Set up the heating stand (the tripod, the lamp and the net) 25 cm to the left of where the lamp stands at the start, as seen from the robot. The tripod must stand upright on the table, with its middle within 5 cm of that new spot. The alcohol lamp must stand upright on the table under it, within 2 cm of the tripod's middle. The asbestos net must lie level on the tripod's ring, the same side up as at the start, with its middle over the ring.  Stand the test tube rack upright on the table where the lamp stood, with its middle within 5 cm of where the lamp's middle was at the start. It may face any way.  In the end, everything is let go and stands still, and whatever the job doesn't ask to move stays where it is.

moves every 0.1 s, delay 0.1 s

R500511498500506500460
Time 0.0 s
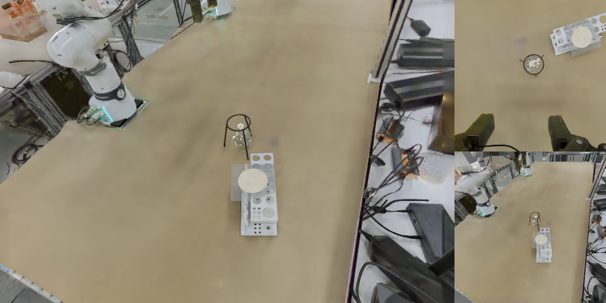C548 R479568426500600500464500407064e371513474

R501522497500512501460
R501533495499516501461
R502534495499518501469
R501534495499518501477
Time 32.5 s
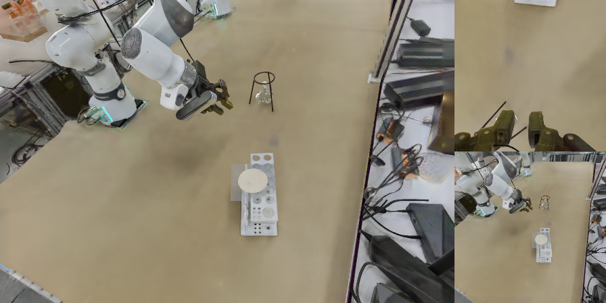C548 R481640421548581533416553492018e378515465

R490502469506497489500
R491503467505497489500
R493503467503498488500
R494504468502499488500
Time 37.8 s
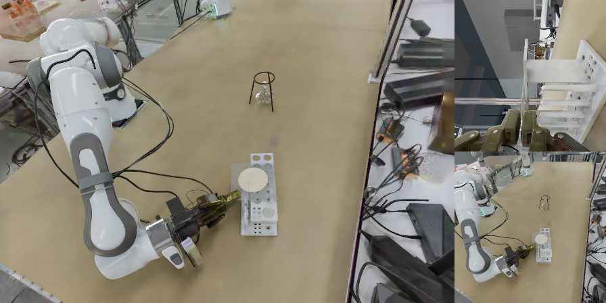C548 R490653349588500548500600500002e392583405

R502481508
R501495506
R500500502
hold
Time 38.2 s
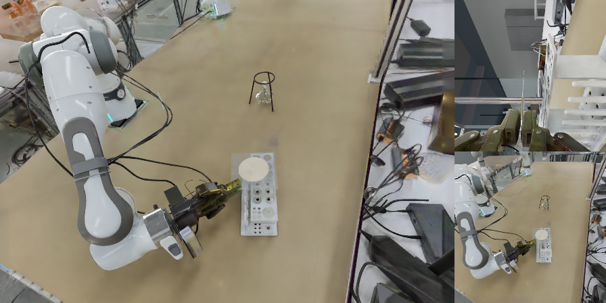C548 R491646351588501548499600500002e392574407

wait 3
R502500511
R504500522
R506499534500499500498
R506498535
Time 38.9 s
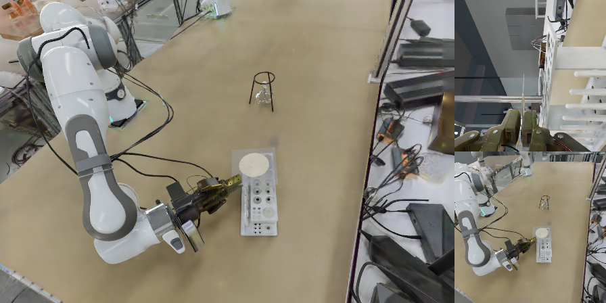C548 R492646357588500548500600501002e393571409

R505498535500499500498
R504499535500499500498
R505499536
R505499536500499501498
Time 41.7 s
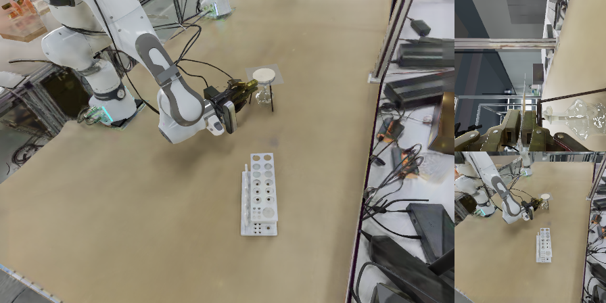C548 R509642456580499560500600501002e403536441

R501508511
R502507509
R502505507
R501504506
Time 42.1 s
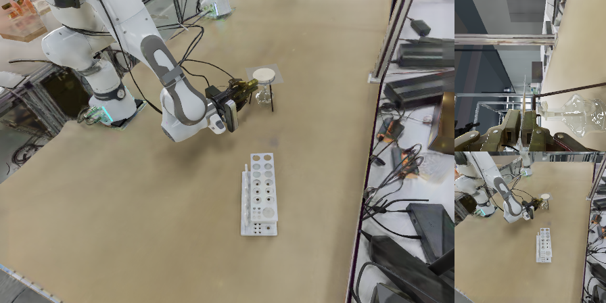C548 R509645460580499560501600500002e404537441

R500503504
R499505502
R500507501
R500506501
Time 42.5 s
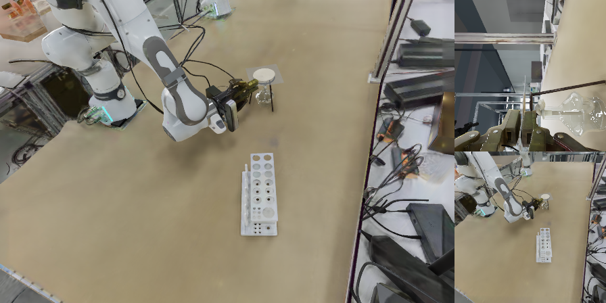C548 R509646462580500560500600500002e405538441

R501503500500500500530
R500501501500500500530
R500501501500500500528
R499501501500500501521
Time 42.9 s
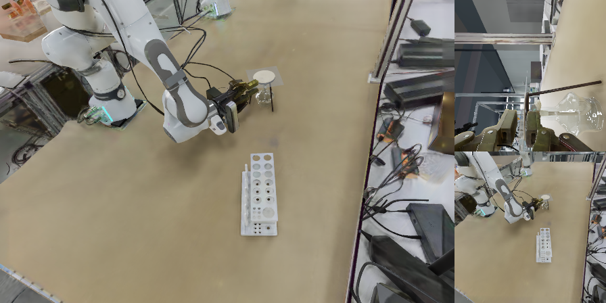C548 R510647462580500560501600500014e406539440

R500500501500500500514
R500500501500500500507
hold
hold
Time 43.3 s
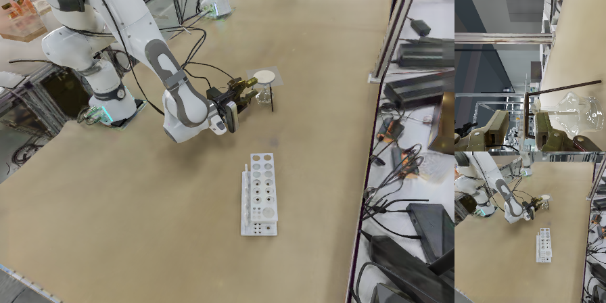C548 R510647462580500560500600500032e406539440

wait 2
R490500493
R481500486
R474499478
R475499474
R477499475
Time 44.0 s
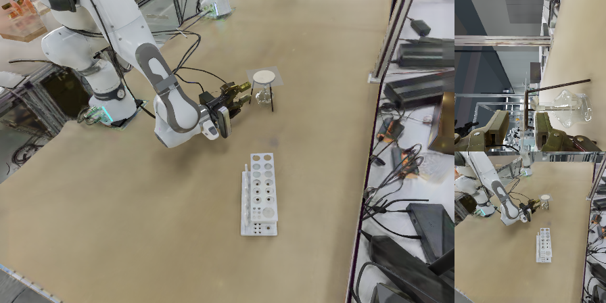C548 R502648455580500560500600500032e403538438

R483500473501501500500
R488500469
R491501467500501500500
R492502467500501500500
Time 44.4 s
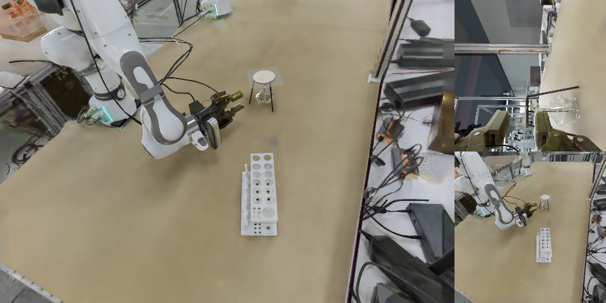C548 R496648442582500558500600500032e400539434

R492502467501502500500
R493502467501502500500
R493502466501502500500
R493502467500501500500
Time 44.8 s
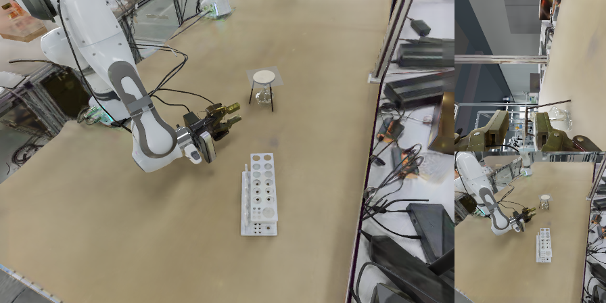C548 R493649428584500554500600500032e398541430

R493502467500501500500
R493502466501502500500
R493502467
R493502467500501500500
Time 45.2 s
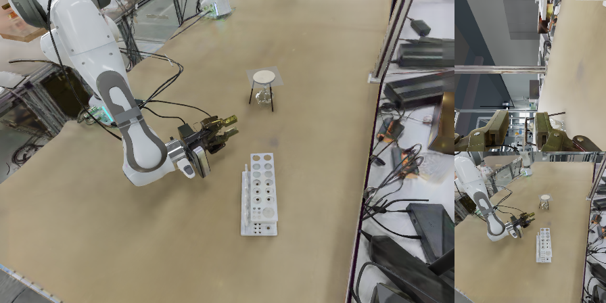C548 R490650413586500551500600500032e396545426

R494502466500502500500
R494502466
R494503467501502500500
R495503466
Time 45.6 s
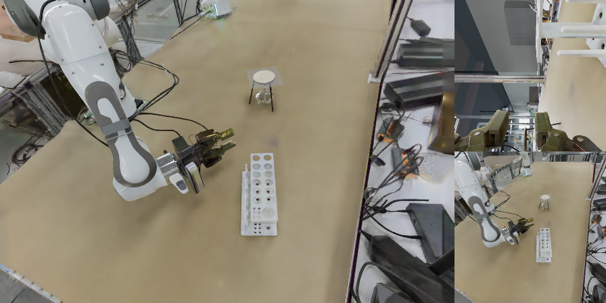C548 R487650398588500548500600500032e395549421

R495502466500502500500
R496502466
R496502466501502500500
R496503466
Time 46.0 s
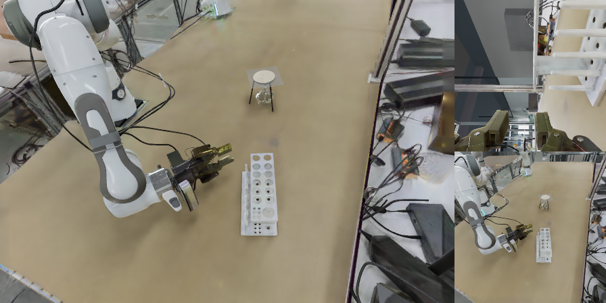C548 R486651384589501545499600500032e393554417

R496503465500502500500
R497502465500502500500
R498502465501502500500
R499502465501502500500
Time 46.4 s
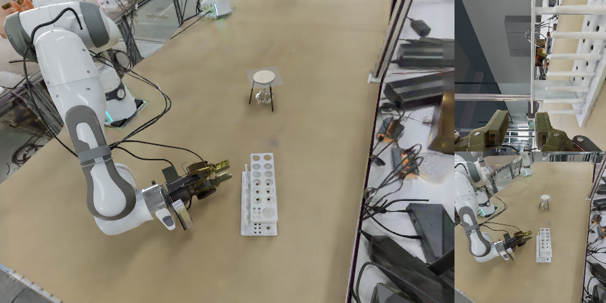C548 R484652369591501542499600500032e392561412

R498503464501502499500
R497502465500502499500
R498502465500502500500
R498502465501502500500
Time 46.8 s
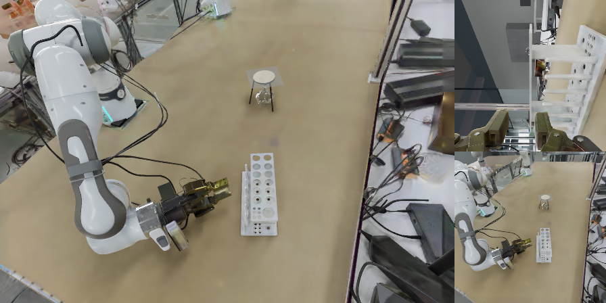C548 R483653354592500538500600500032e390569408

R499502465501502500500
R498503467
R499502479500501500500
R499501483
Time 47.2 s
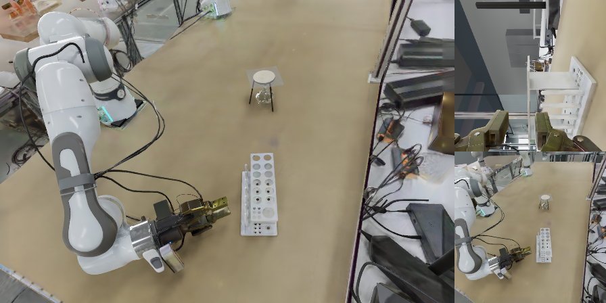C548 R483654340593500536499600500032e388578404

R499501484500501500500
R499501482
R498502486501501500500
R499501490
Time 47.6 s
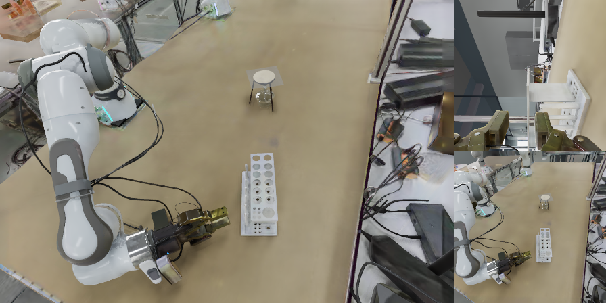C548 R483654334594501534499600500032e387584403

R499500491
R499500491
R499501492500501500500
R499501492
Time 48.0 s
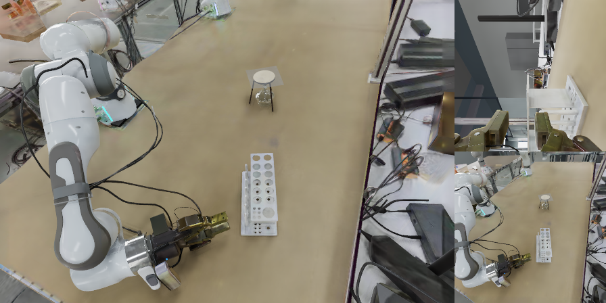C548 R482654331594501534499600500032e386588402

R499501493
R499501495
R499501498
hold
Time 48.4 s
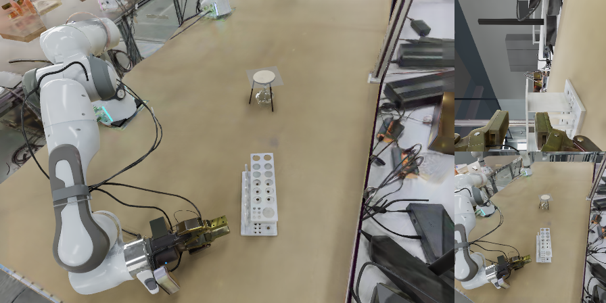C548 R482655329594501533499600500032e386590402

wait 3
R509502504
R520504508501500499500
R531505512
R534504511
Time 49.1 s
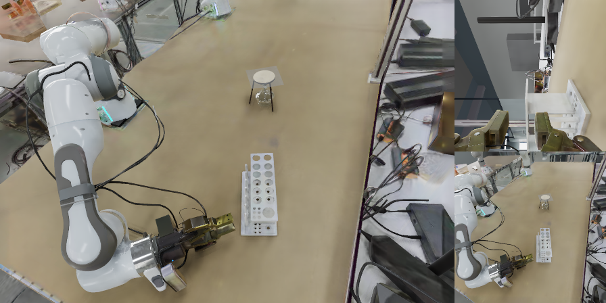C548 R488655331594500533500600501032e388590403

R531501509
R517500504
R511501503
R511500503
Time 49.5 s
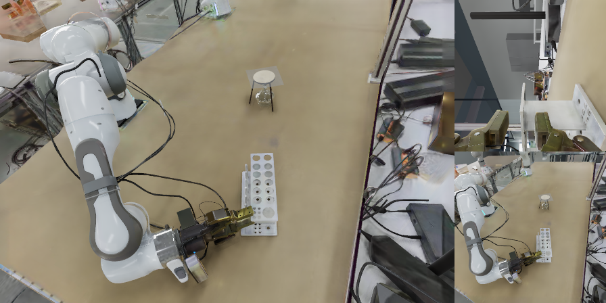C548 R499656335594500533500600501032e392591405

R513501504
R510502502
R502501499500501500468
R499500498500501500468
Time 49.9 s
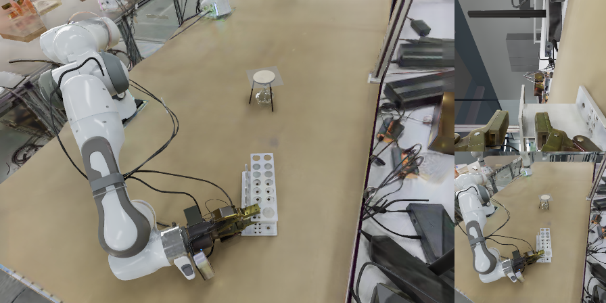C548 R503656336594500533500600501031e394591405

R500501500500500500470
R501500500500500500478
R501501500500500500485
R500501500500500500492
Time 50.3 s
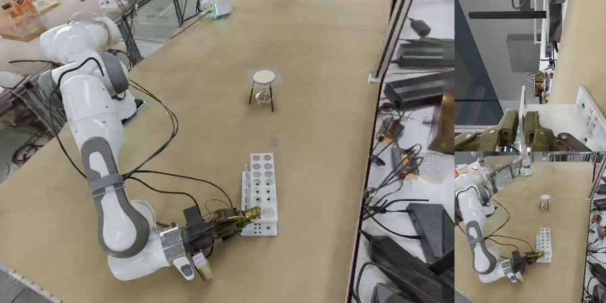C548 R502656336594500533500600501006e394591405

R499489502
R497477504
R497476505
R497486505
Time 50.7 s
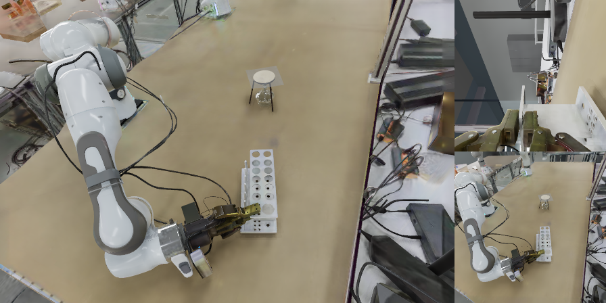C548 R502650336594500533500600501004e394587406

R498500504
R499501502
R500497500
R500497499
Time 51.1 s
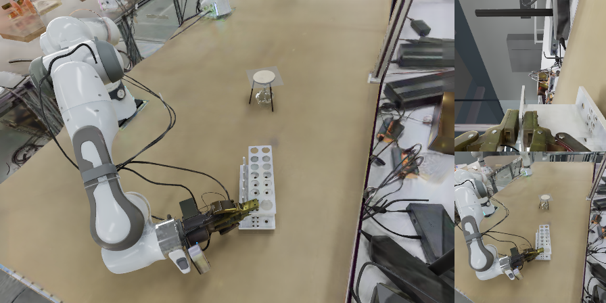C548 R501649338594500533500600501004e393582406

hold
hold
R498499511
R497499523
R495499533
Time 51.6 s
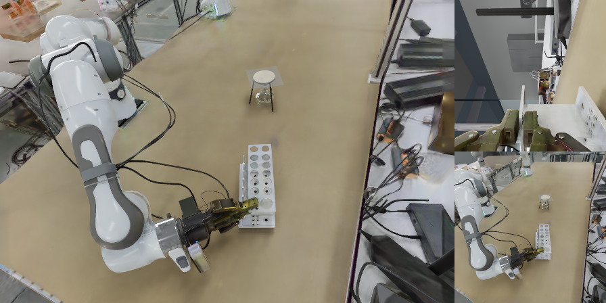C548 R501648340594499533500600501004e393580407

R495499535
R495500535
R495500536
R495499535
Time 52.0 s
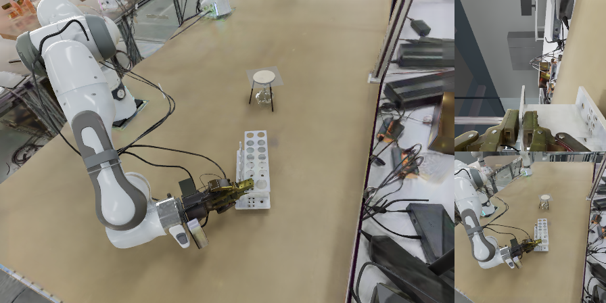C548 R499648355594499533500600502004e394567410

R495499535
R495499535
R495500535499501501496
R495500534
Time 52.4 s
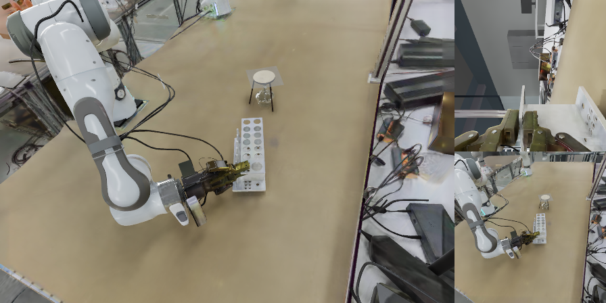C548 R497648370594499533500600501004e393557415

R495499535
R495500535
R495500532
R497499519
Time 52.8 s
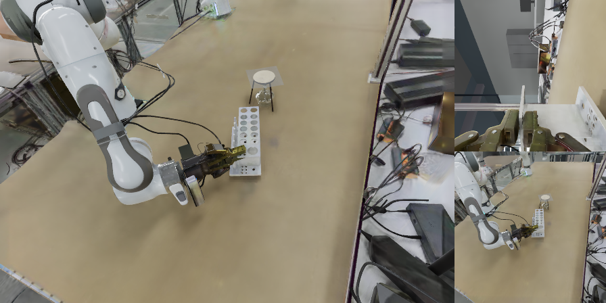C548 R495648384594500533500600501004e393549419

R498503514
R498507514
R498509517
R499506513
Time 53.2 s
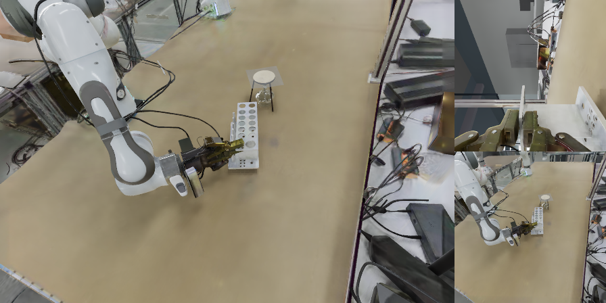C548 R494650391594500533499600501004e393547421

R499502506
R499504503
R500506502
R500508502
